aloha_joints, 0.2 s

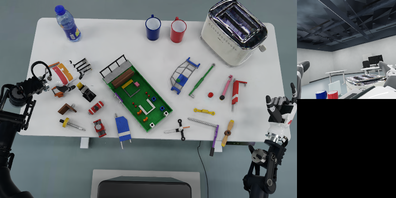R joints 1 -13 102 78 -39 -4 12, 463 -467 256, 78 35 52, 48 -86 -15, 105, tips -6 68 201, -8 195 210, -16 119 145, -37 123 145, -55 128 144. L joints -56 43 -30 -51 126 0 -40, 512 302 134, 7 -5 -100, 75 -66 9, 36, tips -16 115 185, -12 180 186, 1 134 131, 21 141 129, 39 150 128. Camera 182 -12 1023, 29 1 -96, 4 -100 0
[-0.970, 0.742, -0.529, -0.896, 2.204, -0.007, -0.695, 0.38, -0.016, 0.115, 0.185, -0.012, 0.180, 0.186, 0.001, 0.134, 0.131, 0.021, 0.141, 0.129, 0.039, 0.150, 0.128, 0.015, -0.234, 1.777, 1.368, -0.676, -0.068, 0.208, 1.00, -0.006, 0.068, 0.201, -0.008, 0.195, 0.210, -0.016, 0.119, 0.145, -0.037, 0.123, 0.145, -0.055, 0.128, 0.144]

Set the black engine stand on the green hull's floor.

[-0.983, 0.737, -0.472, -0.884, 2.169, 0.015, -0.687, 0.37, -0.016, 0.115, 0.185, -0.012, 0.180, 0.186, 0.001, 0.134, 0.131, 0.021, 0.141, 0.129, 0.039, 0.150, 0.128, 0.015, -0.234, 1.777, 1.368, -0.676, -0.068, 0.208, 0.99, -0.006, 0.068, 0.201, -0.008, 0.195, 0.210, -0.016, 0.119, 0.145, -0.037, 0.123, 0.145, -0.055, 0.128, 0.144]
